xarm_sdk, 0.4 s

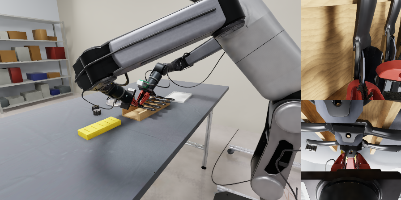R 394 52 74, 21 69 -69, -98 19 -11, 22. L 398 83 67, -7 -80 -60, -6 -60 80, 1. Camera -85 760 353, 48 -82 -30, -86 -51 0
right.set_servo_cartesian([394.0, 52.2, 73.7, -170.8, 45.9, -94.3])
right.set_gripper_position(191)
left.set_servo_cartesian([397.5, 82.7, 66.9, 126.9, -0.3, -5.5])
left.set_gripper_position(12)

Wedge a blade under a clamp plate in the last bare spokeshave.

right.set_servo_cartesian([391.8, 52.9, 69.5, -176.1, 45.7, -95.9])
right.set_gripper_position(42)
left.set_servo_cartesian([397.4, 82.7, 66.8, 126.9, -0.3, -5.4])
left.set_gripper_position(0)
